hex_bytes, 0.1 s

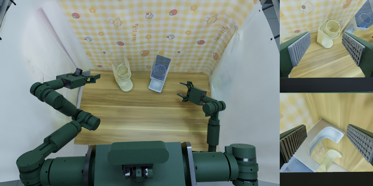R 279 1178 474, -46 68 57, -19 55 -81, 72. L -258 900 447, 40 73 55, 90 -21 -38, 60. Camera 1302, 0 94 35, 100 0 0

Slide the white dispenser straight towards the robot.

7EE7E08297E67DA84C29B7FD82D8267D67FB85A4C5
